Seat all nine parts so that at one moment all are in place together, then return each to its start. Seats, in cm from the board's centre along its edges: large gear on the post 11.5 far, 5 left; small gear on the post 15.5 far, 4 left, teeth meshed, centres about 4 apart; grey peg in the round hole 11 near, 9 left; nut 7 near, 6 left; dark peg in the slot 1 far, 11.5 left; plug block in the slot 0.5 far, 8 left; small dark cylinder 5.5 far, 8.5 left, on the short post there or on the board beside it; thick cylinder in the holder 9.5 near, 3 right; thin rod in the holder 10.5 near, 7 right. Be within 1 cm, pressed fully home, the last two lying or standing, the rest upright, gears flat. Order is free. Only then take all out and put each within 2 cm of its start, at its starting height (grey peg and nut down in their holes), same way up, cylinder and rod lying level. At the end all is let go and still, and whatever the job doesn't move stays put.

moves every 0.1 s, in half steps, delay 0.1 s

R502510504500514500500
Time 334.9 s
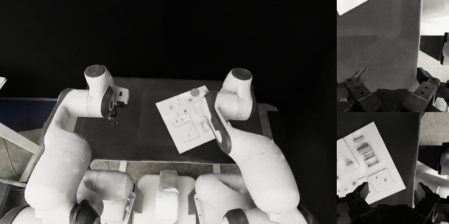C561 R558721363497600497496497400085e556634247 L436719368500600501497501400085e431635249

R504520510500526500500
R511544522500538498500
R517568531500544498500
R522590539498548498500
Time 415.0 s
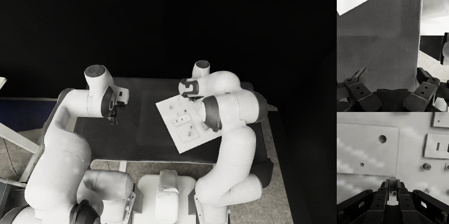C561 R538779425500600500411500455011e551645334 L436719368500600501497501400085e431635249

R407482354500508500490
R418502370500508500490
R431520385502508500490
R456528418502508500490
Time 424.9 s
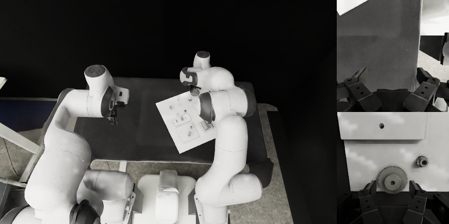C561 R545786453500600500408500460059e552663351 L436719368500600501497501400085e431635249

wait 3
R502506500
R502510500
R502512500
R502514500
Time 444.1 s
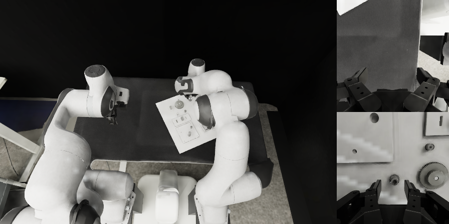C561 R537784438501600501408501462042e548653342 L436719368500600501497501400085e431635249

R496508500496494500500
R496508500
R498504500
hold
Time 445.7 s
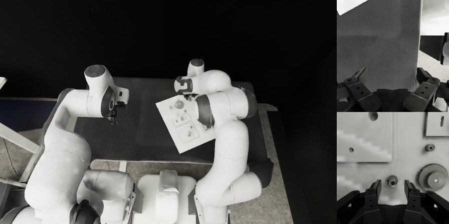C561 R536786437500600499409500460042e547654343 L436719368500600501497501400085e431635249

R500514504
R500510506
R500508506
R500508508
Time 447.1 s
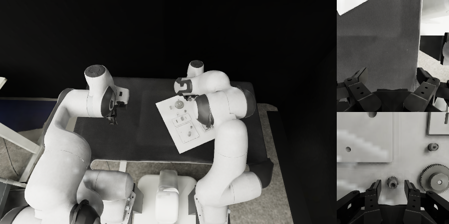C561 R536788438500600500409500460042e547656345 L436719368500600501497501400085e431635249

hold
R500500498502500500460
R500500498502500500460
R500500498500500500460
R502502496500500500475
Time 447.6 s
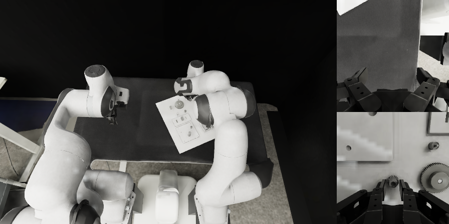C561 R536788439500600500409500460014e547656344 L436719368500600501497501400085e431635249

R502502494500500500486
R502502494500500500486
R502502494500500500486
R502502494
R502502494
R502502494
R502502494
R502482494
R502462496
R490432494
R480404495
R452412490
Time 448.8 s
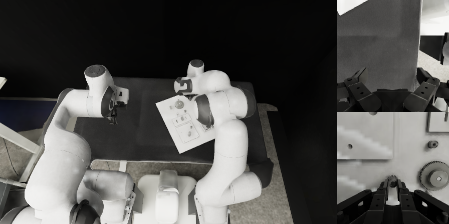C561 R536785439500600501409500459014e547654343 L436719368500600501497501400085e431635249

R425430487
R405464486
R395494487
R413512490496504496490
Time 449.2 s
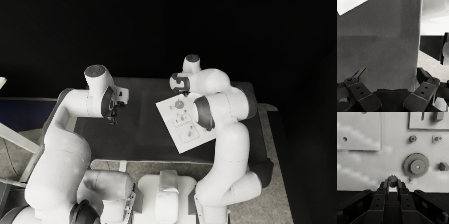C561 R524777438498600502409499458014e545651340 L436719368500600501497501400085e431635249

R438520497496504496490
R468518505498504496490
R491516514498506496490
R499510520500506496490
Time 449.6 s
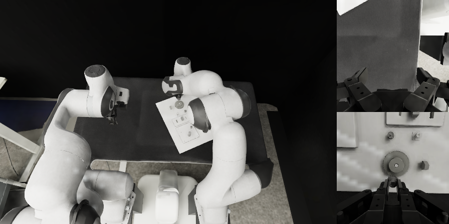C561 R516781435499600500410499457014e541652340 L436719368500600501497501400085e431635249

R499506520500506496490
R499504520502506496490
R499502520502504496490
R501502520
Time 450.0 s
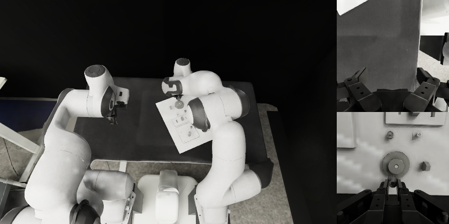C561 R516782435499600499409499458014e541653341 L436719368500600501497501400085e431635249

R501502520
R499500520
R499500520
R499500520
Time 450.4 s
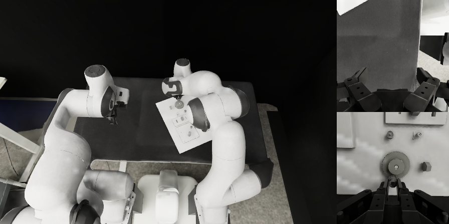C561 R516783435499600499409499458014e541653341 L436719368500600501497501400085e431635249

R499500520
R499500520
R499500520
R499498520
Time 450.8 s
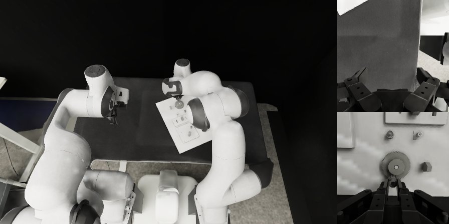C561 R516783436499600500409499458014e541654342 L436719368500600501497501400085e431635249

R499500518
R501500512
R500502504
hold
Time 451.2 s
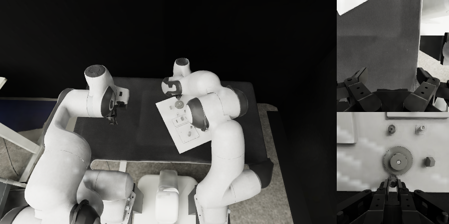C561 R516784438500600501409501459014e540655343 L436719368500600501497501400085e431635249

R500500494
R500500494
R502498496
R502500498
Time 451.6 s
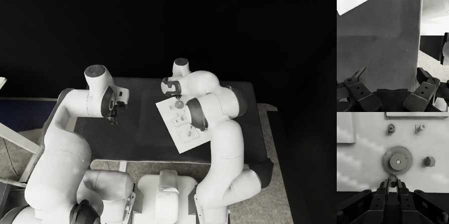C561 R516784438501600500409501459014e540656343 L436719368500600501497501400085e431635249

hold
hold
hold
R502502498
hold
hold
R500504498
R500504498
R500504498
R500504498
R500504498
R500504498
R502504498
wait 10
R500502500
R498502504500500502490
R496502504
R496502506
R496502506
R496502506
R496502504
R496502504
R496500504
R496496504
R496492504
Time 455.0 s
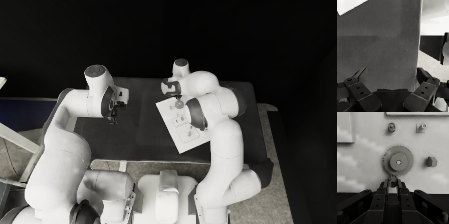C561 R516786438501600500409501459014e540656344 L436719368500600501497501400085e431635249

R496488504
R496488504
R496488504
R496488504
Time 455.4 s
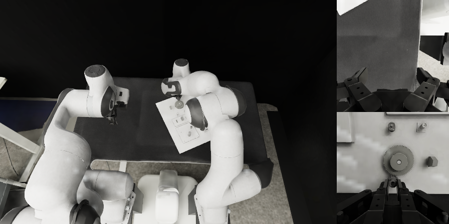C561 R516786438500600500409500459014e540657344 L436719368500600501497501400085e431635249

R496490502
R498490502
R498492502
R498492502
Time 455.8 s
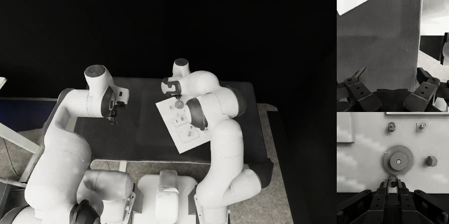C561 R516785439500600500409500459014e540656344 L436719368500600501497501400085e431635249

R498492502
R498494502
R498496502
R498498502
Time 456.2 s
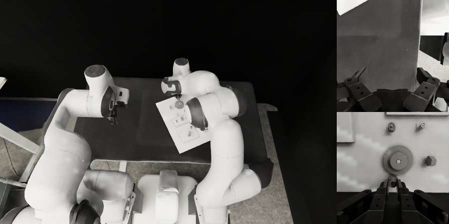C561 R516784439500600500409500459014e540656344 L436719368500600501497501400085e431635249

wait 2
R498504500
R500510500
R500514500
R500520500
R500522500
R500526500
R500528500
R500532500
R500534500
R500534500
R500534500
R500534500
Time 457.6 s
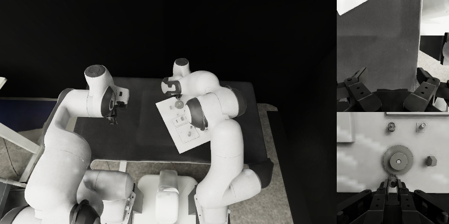C561 R516785439500600500409500459014e540657344 L436719368500600501497501400085e431635249

R500532500
R500530500
R500528500
R500526500
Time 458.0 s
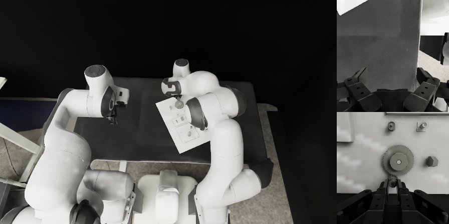C561 R516787439500600500409500459014e540657344 L436719368500600501497501400085e431635249

R500524500
R500516500
R500508500
R500508498
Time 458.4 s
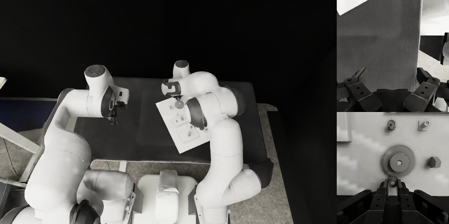C561 R516788439500600500409500459014e540658345 L436719368500600501497501400085e431635249

R500506500
R500502500
R500502498500500500528
R500502498500500500528
R500502498500500500528
R502502494498500498517
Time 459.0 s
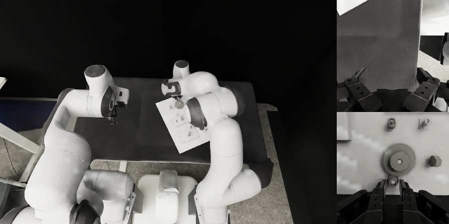C561 R515789440499600502409500459038e540658345 L436719368500600501497501400085e431635249

R502500492
R502496492
R502496492
R502496492
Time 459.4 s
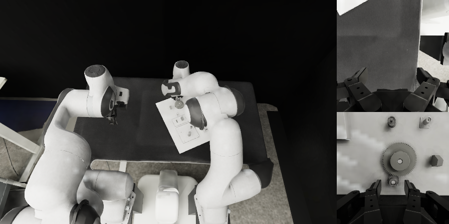C561 R516789439499600501409500459042e539659345 L436719368500600501497501400085e431635249

R502494494
R502494496
R502494500
R502492502
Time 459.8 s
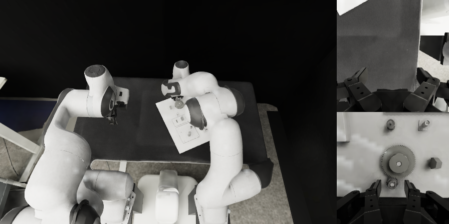C561 R515790438500600500409500459042e539658345 L436719368500600501497501400085e431635249

R502472502
R502454502
R502438500
R504428500
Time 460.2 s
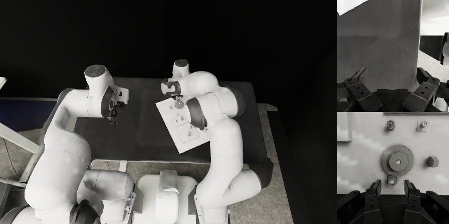C561 R515785439500600500409500459042e540656343 L436719368500600501497501400085e431635249

R528456451
R550486402
R572516355
R584530326
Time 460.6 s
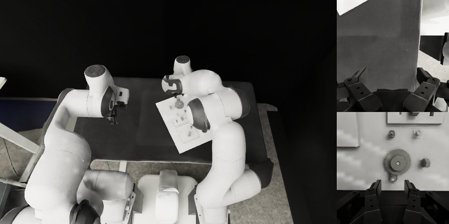C561 R519780432500600499409500460042e541650338 L436719368500600501497501400085e431635249

R564524361
R542510406
R520500453
R507496484
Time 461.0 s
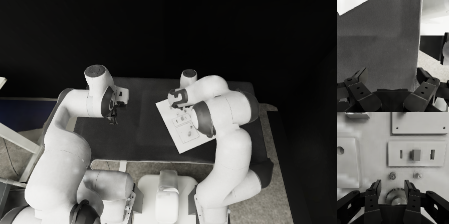C561 R526783415501600498408500460042e544644332 L436719368500600501497501400085e431635249

R504500496
R504504498
R504506496
R504508496
R504508496
R504508496
R504510496
R504510496
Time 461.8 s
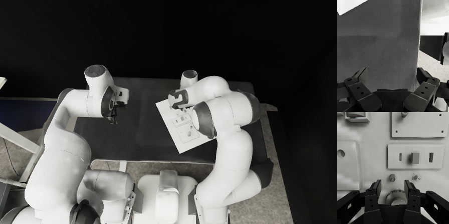C561 R526783415501600499409501460042e544643331 L436719368500600501497501400085e431635249

R504510496
R504508498
R502506500
hold
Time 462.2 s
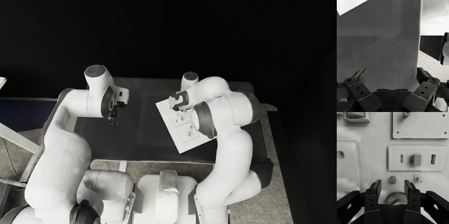C561 R527784415501600500409501459042e544643331 L436719368500600501497501400085e431635249

R496502502
R496502502
R494502502
R496502502
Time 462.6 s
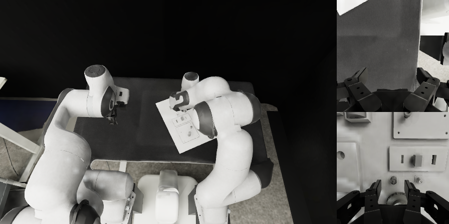C561 R527784415501600500409501459042e544643331 L436719368500600501497501400085e431635249

hold
hold
hold
hold
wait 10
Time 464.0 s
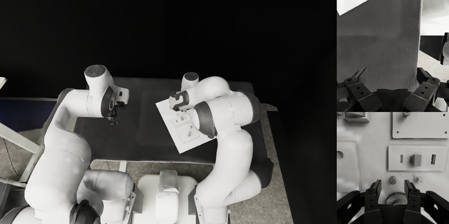C561 R527785415500600500409500459042e544643331 L436719368500600501497501400085e431635249

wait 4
R500506498
R500514500
R500518500
R500520500
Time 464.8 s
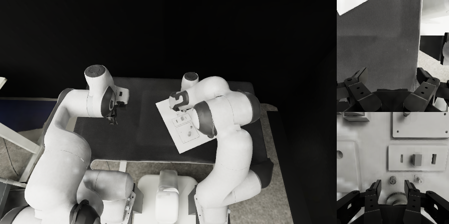C561 R527786415500600500409500459042e544644332 L436719368500600501497501400085e431635249

R498518502
R498516502
R498512502
R498510502
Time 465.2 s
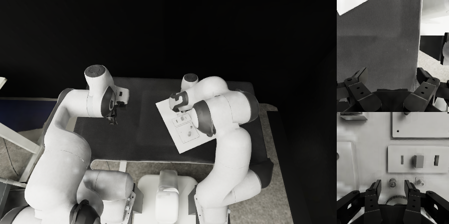C561 R527788415500600500409500459042e544645333 L436719368500600501497501400085e431635249

R500506502
R500504502
R500502502
R500502502
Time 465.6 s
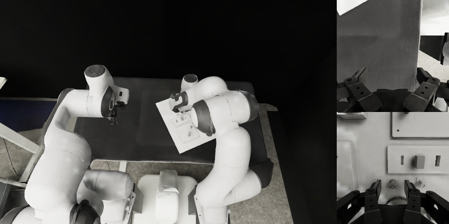C561 R527789415500600500409500459042e544646334 L436719368500600501497501400085e431635249

R500502502
R500504502
R500504502
R500504502
R500504502
hold
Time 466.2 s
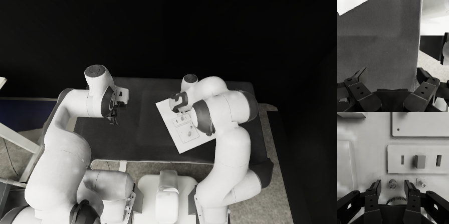C561 R527790415500600500409500459042e544646334 L436719368500600501497501400085e431635249

hold
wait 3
R500500500500500500460
R500500500500500500460
R500500500500500500460
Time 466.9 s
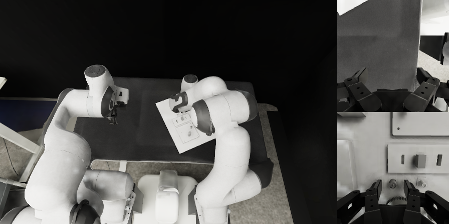C561 R527790415500600500409500459025e544646335 L436719368500600501497501400085e431635249

R500502500500500500476
R500502498500500500489
R500502498500500500488
R500500498500500500488
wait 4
R500480498
R500460500
R490434494
R477410487
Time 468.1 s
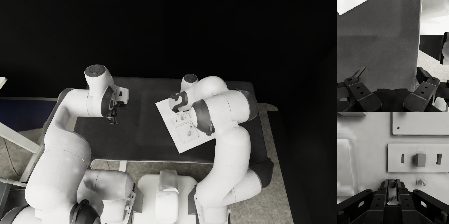C561 R526788416500600501409500459012e544645333 L436719368500600501497501400085e431635249

R451426468
R428450453
R428482447
R439506445496504498490
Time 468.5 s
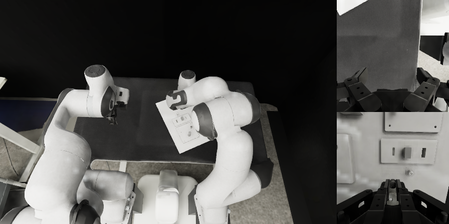C561 R518781414499600502410500457012e543642330 L436719368500600501497501400085e431635249

R468512455498506498490
R491510472498506498490
R505508484500508498490
R508508490500508498490
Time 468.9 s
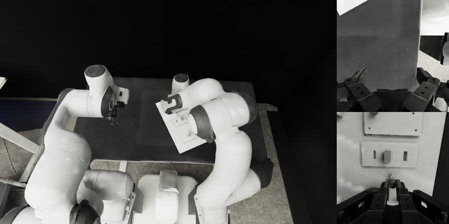C561 R513783410499600500410499457012e541642329 L436719368500600501497501400085e431635249

R506508492502508498490
R506508492502506498490
R506506492500506498490
R506504492500506498490
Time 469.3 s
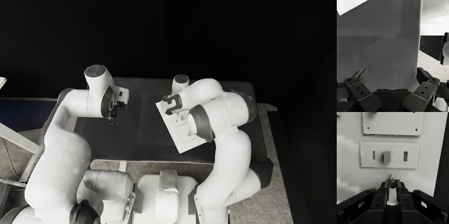C561 R513785410499600500410499457012e540643329 L436719368500600501497501400085e431635249

R506502492500506498490
R506502494502506498490
R506502494502506498490
R506502494500506498490
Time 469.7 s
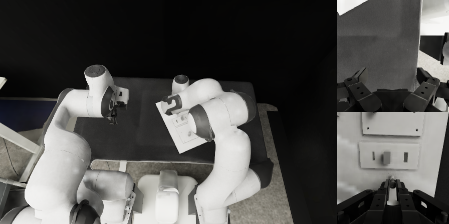C561 R513786410499600500410499457012e540643330 L436719368500600501497501400085e431635249

R506502492500506498490
R506500492500506498490
R506500492500506498490
R506500494500506498490
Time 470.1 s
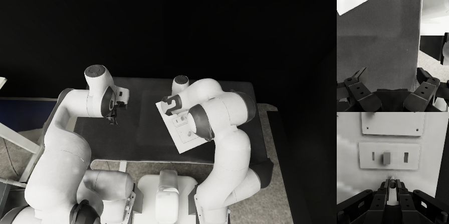C561 R514786410499600500409499458012e540643330 L436719368500600501497501400085e431635249

R506500494500506498490
R506500494
R504500494
R504502494
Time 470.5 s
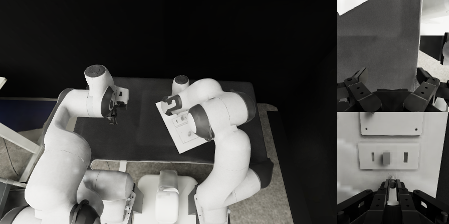C561 R514786410499600500408499460012e540643330 L436719368500600501497501400085e431635249

R504502494
R504502494
R504502494
R504504494
